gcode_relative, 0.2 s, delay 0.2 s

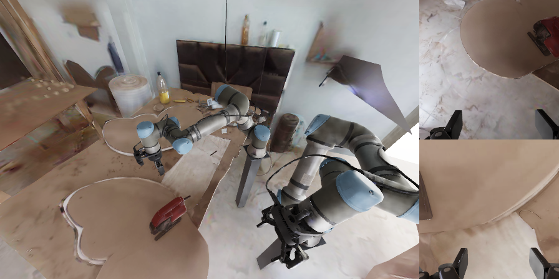R 730 -139 224, 2 2 -100, 34 -94 -1, 76. L 379 371 430, 49 0 -87, 0 -100 0, 88. Camera 580 462 1005, -17 -69 -70, -97 23 0

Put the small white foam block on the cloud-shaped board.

T1 G91 G1 X-44.8 Y-92.3 Z-17.9 A-0.2 B0.1 C-3.7 S76.4
